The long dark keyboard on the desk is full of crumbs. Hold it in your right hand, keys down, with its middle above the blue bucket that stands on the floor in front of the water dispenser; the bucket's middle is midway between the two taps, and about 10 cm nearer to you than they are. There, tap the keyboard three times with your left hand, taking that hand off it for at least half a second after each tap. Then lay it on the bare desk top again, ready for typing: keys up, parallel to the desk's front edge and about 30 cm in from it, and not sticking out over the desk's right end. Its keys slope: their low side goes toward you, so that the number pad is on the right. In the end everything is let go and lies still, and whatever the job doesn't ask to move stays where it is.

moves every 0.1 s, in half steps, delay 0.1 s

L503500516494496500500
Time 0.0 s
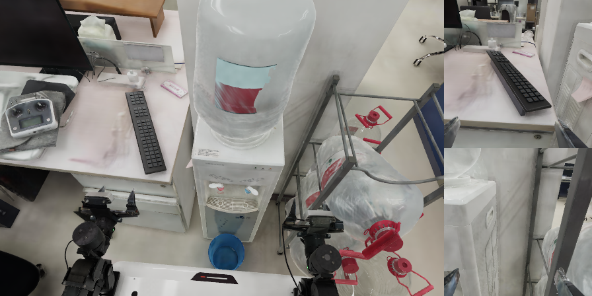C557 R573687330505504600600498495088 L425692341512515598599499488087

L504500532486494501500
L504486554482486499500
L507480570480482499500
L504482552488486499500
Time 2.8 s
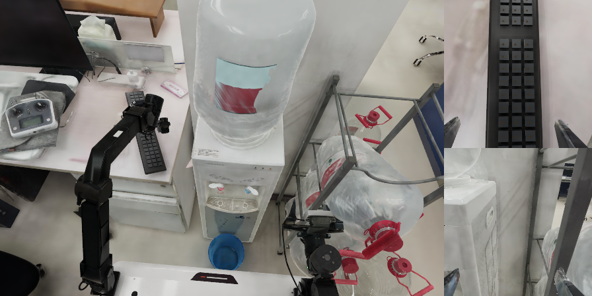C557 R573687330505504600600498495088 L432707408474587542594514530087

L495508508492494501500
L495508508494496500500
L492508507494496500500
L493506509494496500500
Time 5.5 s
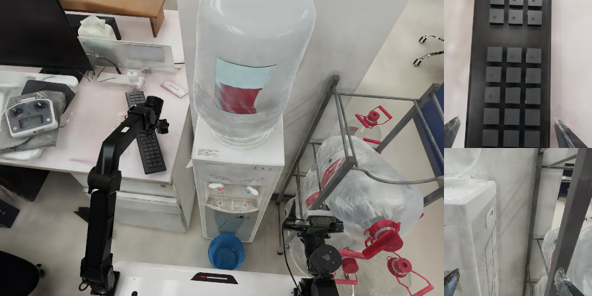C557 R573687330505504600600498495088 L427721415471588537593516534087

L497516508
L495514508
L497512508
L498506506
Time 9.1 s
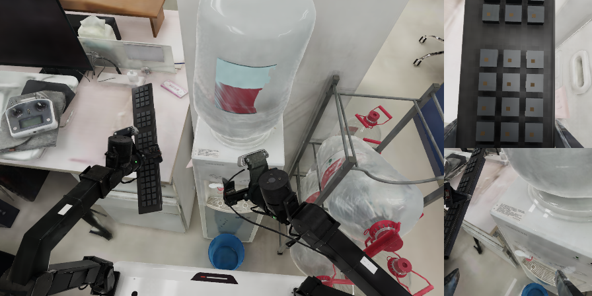C557 R514656337450553568586523545088 L445687368526564572593462500081

R456482501486488503500 L545442477534510474490
R446478504484486503500 L548440467538512471490
R456484501486488505500 L538442475532510476490
R456486501486488503500 L542440475534512474490
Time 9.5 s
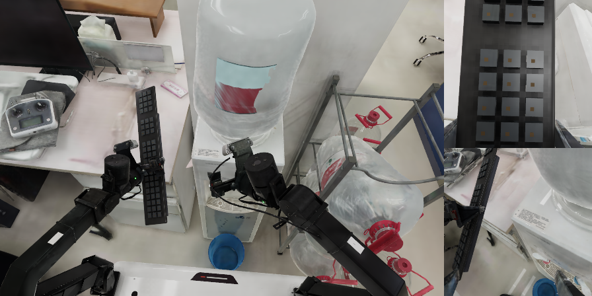C557 R505652338443557559582529550088 L452685360538552576587452489081

R444482506484486503500 L548440467538512469490
R454488505488488503500 L540442475534510472490
R454494505488488503500 L542438475534510472490
R447492510488488503500 L544434469538508469490
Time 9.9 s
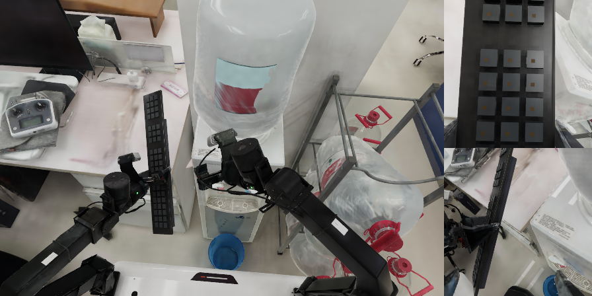C557 R496650341439560551577534554088 L459684352548538579580445478081

R454496505488490503500 L540436473534508472490
R464504504490494503500 L537436477532508472490
R466504508494496502500 L529438482530504472490
R466504508494494502500 L529440480528506472490
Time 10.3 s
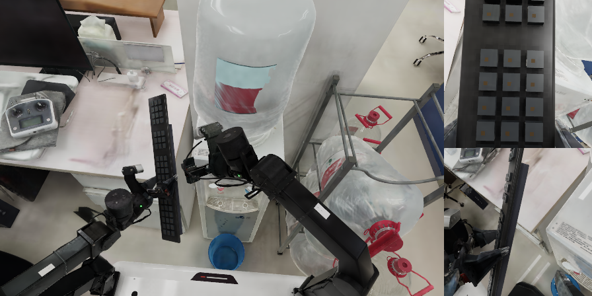C557 R487651343435563544574538556088 L466683346556524579573440466081

R472502506496496502500 L525440484526506474490
R478500504 L519440489524504476490
R482500503498498502500 L516440493523502478490
R486502505 L514442493521502479490
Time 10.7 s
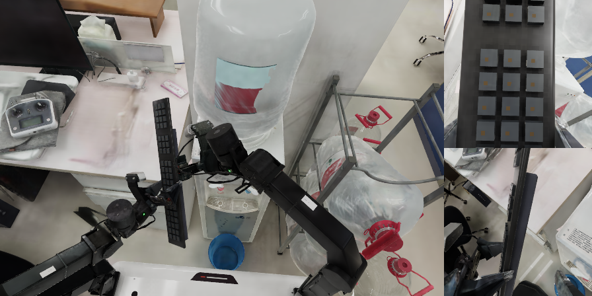C557 R483652345434563541573539556088 L469682342561516578568439460081

R488502505 L514444493521502479490
R488500505 L515446491519502479490
R486500505 L515446491519502479490
R488498503 L510446495517502481490
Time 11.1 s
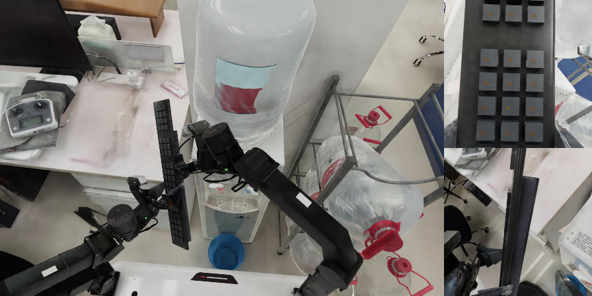C557 R481654346434564540573539556088 L472681340563511577565438456081

R494494500 L506448500515500483490
R498492500 L504448502515500485490
R498492500 L502450502513500485490
R498492500 L502450502513500485490
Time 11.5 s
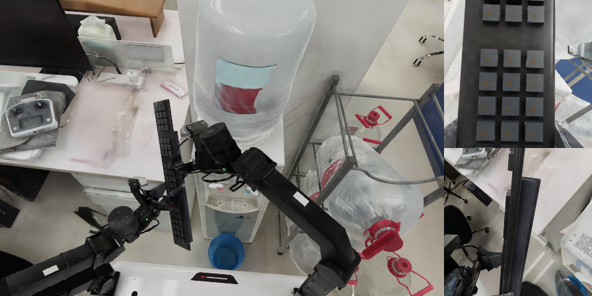C557 R480654346434564540572539557088 L472681340562509578565438456081

R498492500 L504452502513500485490
R498496498 L504458500511500487490
L502468500507500489490
L500482502504500494490
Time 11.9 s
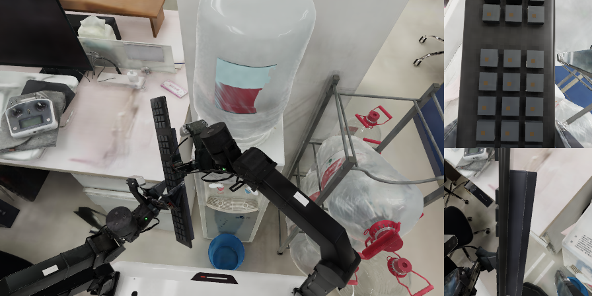C557 R480653346434563540572540557088 L473676340563502578561437453081

L500492500
L500496500
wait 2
R492508505
R483514509498500500500
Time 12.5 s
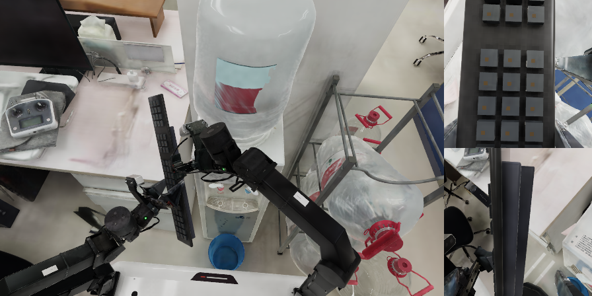C557 R479653346433562541572540557088 L472675340563501578560436453081

R471528516
R467530518
R469524518498500500500
R483512511
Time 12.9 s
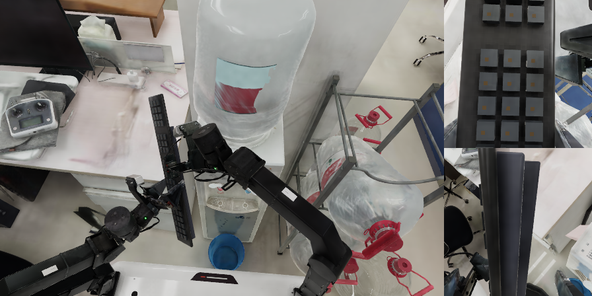C557 R474659349434564539572541556088 L473675340563501578560436452081

R487510509
R485510509
R485512511
R487510509
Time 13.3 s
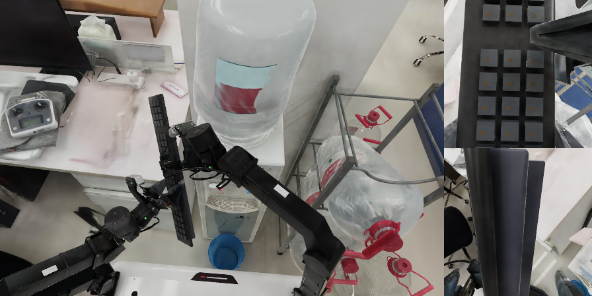C557 R471661350434564539572541556088 L473675340563501578560436452081

R489508509
R488510507
R489510509
R490508507
